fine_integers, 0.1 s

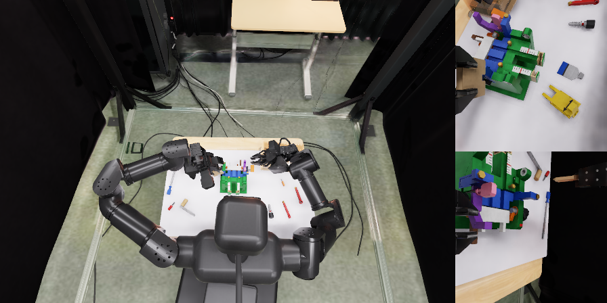R 480 -88 151, 1 87 -49, 100 1 3, 16. L 383 102 224, 7 -32 -94, -26 91 -33, 23. Camera -88 36 1337, 46 1 -89, 3 -100 1
47983,-8837,15085,-15599,-16033,-9457,1647,38287,10171,22429,-4205,30414,-5169,2344

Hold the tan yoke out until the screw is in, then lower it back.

47982,-8839,15078,-15592,-16037,-9475,1607,38743,13265,24142,-5976,29357,-7876,0
